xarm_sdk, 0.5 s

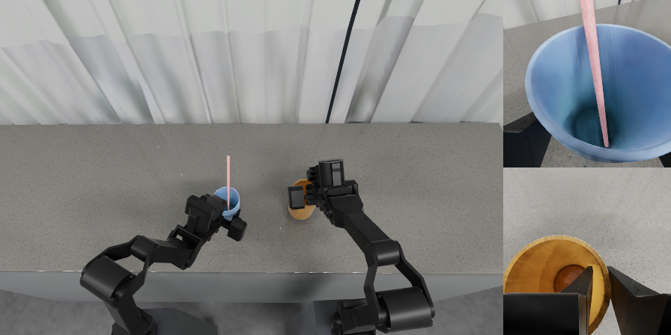R 365 -225 140, 57 4 -82, 7 -100 0, 10. L 347 41 90, 71 -43 -56, -51 -86 0, 70. Camera -22 -39 999, 48 0 -88, -4 -100 -2
right.set_servo_cartesian([364.6, -224.8, 140.2, -179.9, -34.8, 4.0])
right.set_gripper_position(102)
left.set_servo_cartesian([347.1, 41.3, 90.3, 179.8, -56.1, -30.7])
left.set_gripper_position(689)

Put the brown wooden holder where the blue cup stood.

right.set_servo_cartesian([364.9, -224.8, 153.9, -179.9, -34.9, 4.0])
right.set_gripper_position(0)
left.set_servo_cartesian([346.8, 41.5, 90.0, 179.8, -56.1, -30.7])
left.set_gripper_position(627)
